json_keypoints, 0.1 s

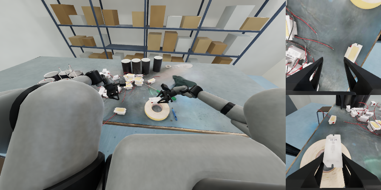R 453 -53 88, -14 83 -54, 99 17 0, 42. L 483 254 95, 8 -29 -95, -96 -27 0, 59. Base. Camera 64 61 547, 69 0 -72, 0 -100 1
{"right": {"points": [470.5, -153.2, 152.9, 422.6, -58.8, 88.5, 483.6, -48.2, 88.3]}, "left": {"points": [473.7, 288.5, 209.8, 445.2, 243.3, 95.4, 520.9, 264.7, 95.1]}, "base": [0.0, 0.0, 0.000]}

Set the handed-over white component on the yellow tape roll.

{"right": {"points": [468.9, -163.0, 150.8, 447.0, -63.9, 86.0, 466.9, -61.6, 85.9]}, "left": {"points": [491.4, 303.9, 207.6, 459.9, 266.8, 90.8, 537.0, 289.0, 90.5]}}
